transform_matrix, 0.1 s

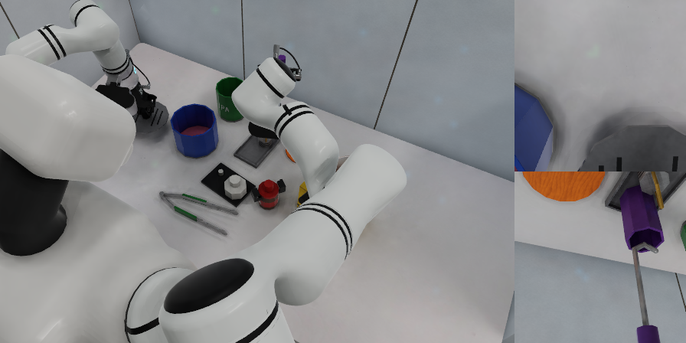R 582 26 224, 74 31 -59, -38 93 1, 17. L 441 334 67, 25 10 -96, -38 92 0, 20. Camera -61 -293 835, 51 30 -81, 51 -86 0
right matrix: -0.554 -0.375 0.743 0.582 -0.218 0.927 0.306 0.026 -0.804 0.007 -0.595 0.224; gripper: 0.017
left matrix: -0.890 -0.383 0.249 0.441 -0.370 0.924 0.099 0.334 -0.268 -0.004 -0.963 0.067; gripper: 0.020

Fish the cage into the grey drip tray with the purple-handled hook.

right matrix: -0.555 -0.326 0.765 0.584 -0.192 0.945 0.264 0.033 -0.810 0.000 -0.587 0.225; gripper: 0.000
left matrix: -0.890 -0.383 0.249 0.441 -0.370 0.924 0.099 0.334 -0.267 -0.004 -0.964 0.067; gripper: 0.007
